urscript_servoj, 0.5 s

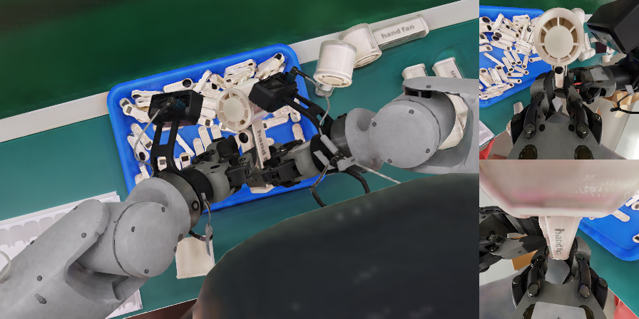R joints -17 -32 -4 -121 29 18 27, 293 -16 179, 6 74 -66, 32 -65 -69, 39. L joints 55 -46 -35 -130 3 44 -37, 317 -1 217, 33 -64 -70, -26 -77 59, 14. Camera 183 42 1022, 16 -4 -99, -26 -96 0
servoj([-0.2992, -0.5671, -0.0759, -2.1139, 0.5065, 0.3205, 0.4796]) # right
rq_move(172) # right
servoj([0.9581, -0.8057, -0.6164, -2.2682, 0.0462, 0.7689, -0.6492]) # left
rq_move(225) # left

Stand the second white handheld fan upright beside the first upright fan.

servoj([-0.2992, -0.5667, -0.0770, -2.1131, 0.5051, 0.3111, 0.4819]) # right
rq_move(255) # right
servoj([0.9589, -0.7933, -0.6227, -2.2797, 0.0383, 0.7694, -0.6505]) # left
rq_move(193) # left
